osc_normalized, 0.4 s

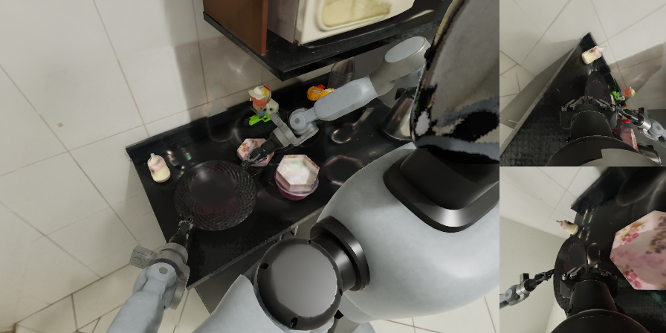R 492 38 52, 13 83 -55, 27 -56 -79, 9. L 392 276 59, 72 -45 -52, 22 -57 79, 11. Camera -54 318 811, 55 -33 -77, -52 -86 0

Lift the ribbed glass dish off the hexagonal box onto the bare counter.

[0.004, 0.000, -0.058, -0.002, -0.002, 0.003, 1.00, 0.002, -0.001, -0.072, 0.000, 0.000, 0.000, 1.00]
